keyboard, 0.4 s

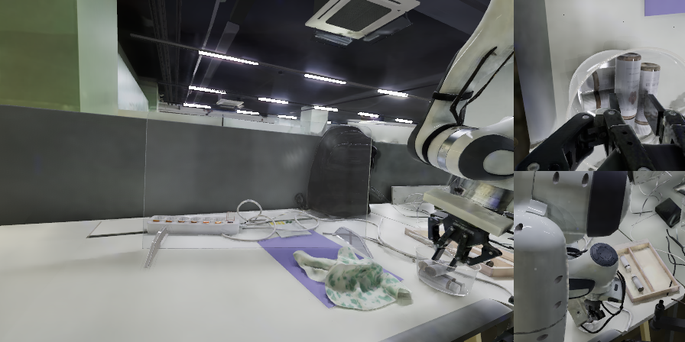R 481 249 495, -10 96 25, -34 -27 90, 31. Camera 308, 1 11 99, 100 -6 0

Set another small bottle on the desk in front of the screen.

> f10 x7
